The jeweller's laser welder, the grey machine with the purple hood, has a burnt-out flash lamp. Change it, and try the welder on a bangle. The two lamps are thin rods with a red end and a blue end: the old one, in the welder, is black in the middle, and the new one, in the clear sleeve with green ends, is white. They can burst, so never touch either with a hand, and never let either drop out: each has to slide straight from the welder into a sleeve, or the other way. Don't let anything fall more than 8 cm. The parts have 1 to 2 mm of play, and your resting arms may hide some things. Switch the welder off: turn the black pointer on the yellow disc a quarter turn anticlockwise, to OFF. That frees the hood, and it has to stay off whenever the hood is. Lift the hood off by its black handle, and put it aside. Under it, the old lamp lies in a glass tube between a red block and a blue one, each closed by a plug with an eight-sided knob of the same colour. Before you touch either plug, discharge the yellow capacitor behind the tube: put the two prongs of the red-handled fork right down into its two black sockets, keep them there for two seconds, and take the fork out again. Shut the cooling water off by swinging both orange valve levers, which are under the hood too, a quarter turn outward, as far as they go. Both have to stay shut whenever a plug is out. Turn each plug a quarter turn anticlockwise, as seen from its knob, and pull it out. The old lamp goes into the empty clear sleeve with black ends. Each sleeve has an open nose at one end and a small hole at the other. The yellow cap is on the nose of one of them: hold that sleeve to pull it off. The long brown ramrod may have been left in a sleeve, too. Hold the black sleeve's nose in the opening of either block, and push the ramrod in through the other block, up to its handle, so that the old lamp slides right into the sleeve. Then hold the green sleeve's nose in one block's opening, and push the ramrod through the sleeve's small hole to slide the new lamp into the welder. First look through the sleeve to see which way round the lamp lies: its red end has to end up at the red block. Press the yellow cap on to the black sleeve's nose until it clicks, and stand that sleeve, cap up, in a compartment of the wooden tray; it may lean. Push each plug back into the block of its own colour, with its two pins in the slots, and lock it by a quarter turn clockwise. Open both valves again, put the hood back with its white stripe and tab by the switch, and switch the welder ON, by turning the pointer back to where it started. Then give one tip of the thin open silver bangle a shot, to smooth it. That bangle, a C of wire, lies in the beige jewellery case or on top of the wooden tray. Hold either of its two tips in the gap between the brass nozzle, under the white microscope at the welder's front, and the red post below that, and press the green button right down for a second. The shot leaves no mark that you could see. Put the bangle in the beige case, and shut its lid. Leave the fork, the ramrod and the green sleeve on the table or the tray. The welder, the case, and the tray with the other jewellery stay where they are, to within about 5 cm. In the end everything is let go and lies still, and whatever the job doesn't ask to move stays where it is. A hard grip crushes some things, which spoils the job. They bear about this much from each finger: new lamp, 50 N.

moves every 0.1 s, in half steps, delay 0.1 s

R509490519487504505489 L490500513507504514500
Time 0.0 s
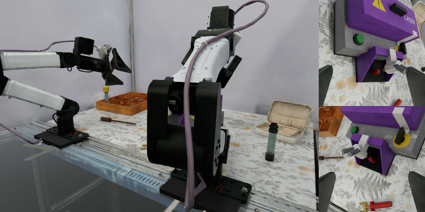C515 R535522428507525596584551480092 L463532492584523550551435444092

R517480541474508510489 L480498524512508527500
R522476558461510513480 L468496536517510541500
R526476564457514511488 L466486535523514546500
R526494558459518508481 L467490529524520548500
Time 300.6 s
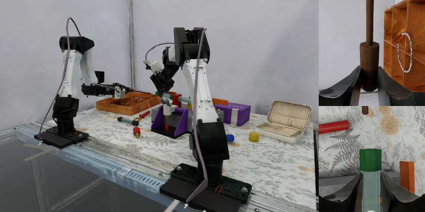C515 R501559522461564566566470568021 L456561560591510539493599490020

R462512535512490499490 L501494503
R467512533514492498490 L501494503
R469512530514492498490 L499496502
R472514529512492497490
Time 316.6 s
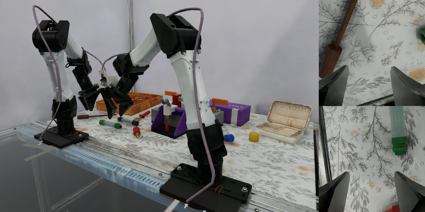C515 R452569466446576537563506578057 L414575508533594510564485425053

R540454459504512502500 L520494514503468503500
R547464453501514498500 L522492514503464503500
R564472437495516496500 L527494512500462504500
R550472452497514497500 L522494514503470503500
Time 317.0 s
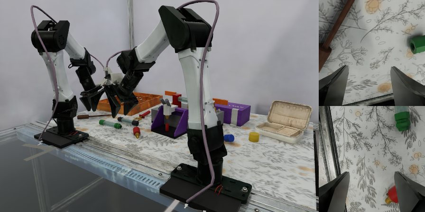C515 R458566459448576539566507575057 L418576507530595509574483435053

R554468454497514497500 L520494514503466503496
R558470454497516497500 L522494514503464503500
R574478439494518495500 L527494512500462504500
R559478452495514496500 L522494514503470503500
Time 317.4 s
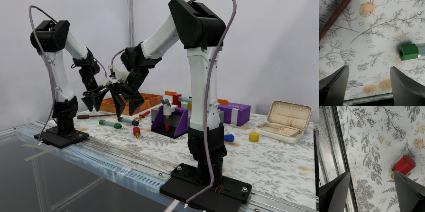C515 R465563451451578538570509571057 L421576506527596509582482446052

R562476456497516497500 L522494514503468503500
R567480458497518497500 L523494517503464503500
R585486444492522494500 L530496516502460505500
R569484459495518496500 L525496518505468504500
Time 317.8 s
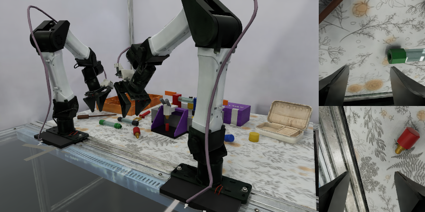C515 R472561442453580538573511568057 L425576504524597508589481458052

R568482461495520496500 L526496520503468503500
R573488456494520495500 L526496520503464503500
R586494445488522492500 L531496518501462503500
R572492458492518494500 L527494523505468502500
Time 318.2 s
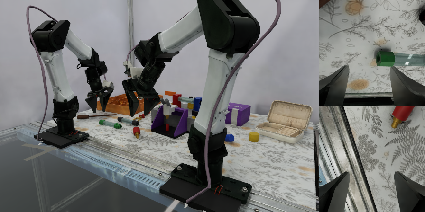C515 R481558436457581539578512561057 L428576503521597507594482472052

R572490458492518494500 L528492526505468502500
R576496453490518493500 L531492527505464502500
R590502442486522492500 L537490525503462503500
R570500453490516493500 L532488530506470501500
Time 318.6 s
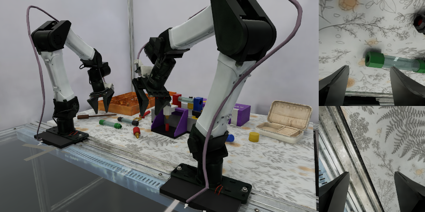C515 R491556430461583539583513554057 L431577501518598505597483485052

R570498453490516493500 L532486532506468501500
R572502452485516493500 L533486528506464501500
R588504446484520493500 L539488524504462502500
R568502452487512494500 L533488524505470502500
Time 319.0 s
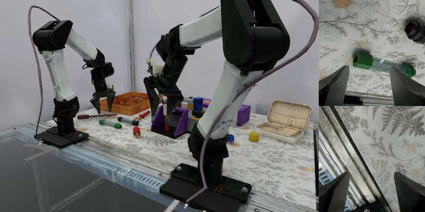C515 R501555425467585540589514544057 L435577501516599504599484499052

R566504451485510495500 L532488526504468502495
R571508451483508494500 L531488523504464502505
R587508449480514495500 L537488521501460503500
R564504456486506496500 L530488520504470502500
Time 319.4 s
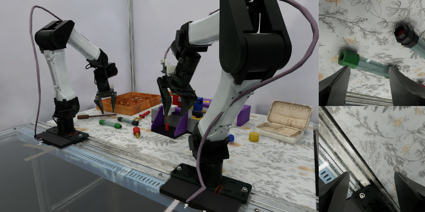C515 R512555421473588538593515533057 L439577501515599503598485513049

R561504457486504496500 L532488521504468502500
R564504461486504496500 L533490519503466503500
R583502463485510495500 L538490517501462503500
R562500469488506497500 L531490518503470503500
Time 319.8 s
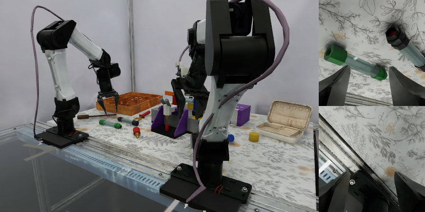C515 R524556416478591534596515522057 L443577500513599501595487527049

R557498475488502497500 L531490518503468503500
R563496482489502495500 L531488518501466503500
R581494486489510495500 L538490517501462503500
R564494489491506496500 L531490518502470501500
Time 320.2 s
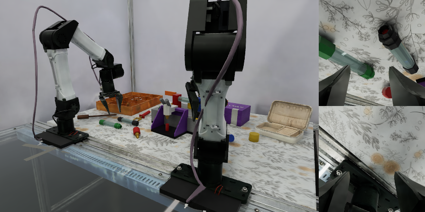C515 R535557413483594529598514512057 L446577499512599499591490540049

R562496493492504494500 L533490515501468503500
R566498499490506493500 L533490515501466503500
R587500502488512492500 L541490512499462502500
R572500502490510493500 L534490513502470501500
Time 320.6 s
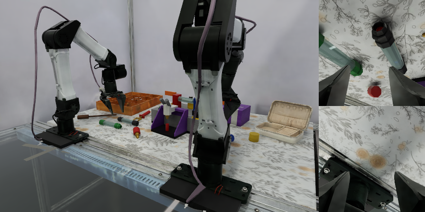C515 R545558413485596525599515503057 L450577499510599496585493552049

R574502507491510491505 L532490512499468502500
R577502515492510488505 L534490513499466502500
R596504526491516487500 L540490509497464503500
R579504520493512486500 L534492511499472502500
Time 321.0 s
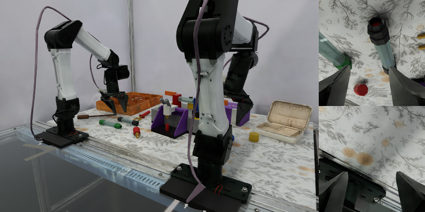C515 R554560415487597520599515493061 L453577498509599494577497564049

R578506527493512486500 L533492509499470502500
R578506531491514485500 L533492509499466502500
R592508539489520486500 L537492506497462503500
R576508530492518488500 L533492509497470501500
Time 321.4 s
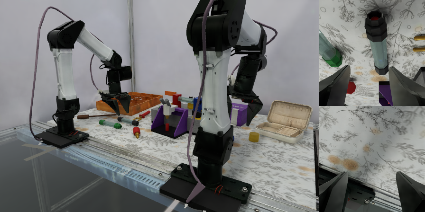C515 R564562419491598516598512487061 L456578497508599492568501573049

R572510530492520490500 L526492512500480500500
R569510536492522490500 L517490512503488499500
R582512548488524488500 L514490513505492498500
R564512533489520491500 L514488513507496499500
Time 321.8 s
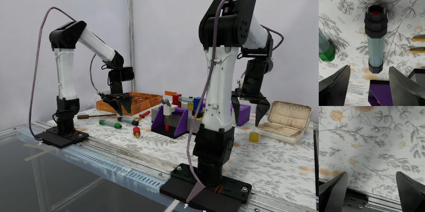C515 R574565426494599512597508478061 L458578497508599489561504579049

R558516537489520491500 L514488513507496499500
R553514544491520491500 L512488512507498499500
R557516554489520491500 L512488512507498499500
R543516541490516493500 L512488512507498499500
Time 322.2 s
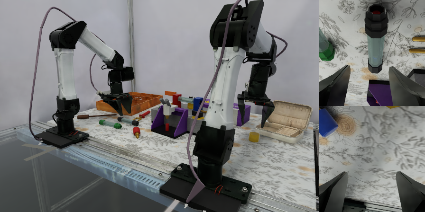C515 R583569433497600508595505469061 L458578497508599489560504580049

R530514536490514493500 L512488512507498499500
R523508532492510494500 L512488512507498499500
R523504537493510492500 L512488512507498499500
R520506529492508494500 L512488512507498499500
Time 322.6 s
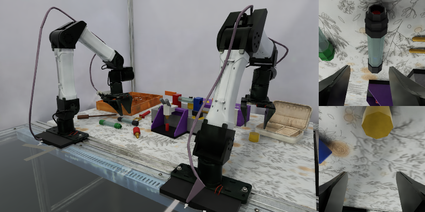C515 R588573440499600505593503463061 L459578497508599489560504580049

R513506519491508496500 L512490512507500499500
R510502511493506497500 L508492510
R509498509493506497500 L508492510
R507498508492504499500 L508492510
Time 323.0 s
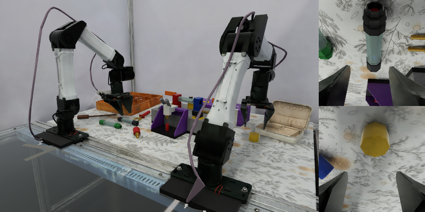C515 R590576445499600504592502460061 L459577497508599490560503580049

R507498508492504499500 L508492510
R506500507492504499500 L508492510
R502498501490502498500 L507492510
R500494496492502499500 L503496508
